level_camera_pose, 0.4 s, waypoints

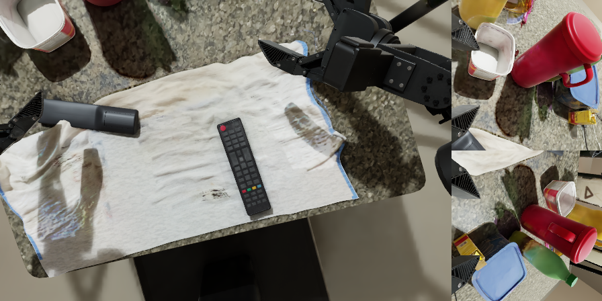R 66 550 172, -70 55 46, 25 -41 88, 76. L -297 565 81, 27 70 66, 72 31 -62, 75. Camera 717, 0 100 -4, 100 0 0
R516638293430555546525459588076 L426641270527570566572531438075

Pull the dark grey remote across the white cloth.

R518640285436573523480455587075 L434646263525588541541529413075
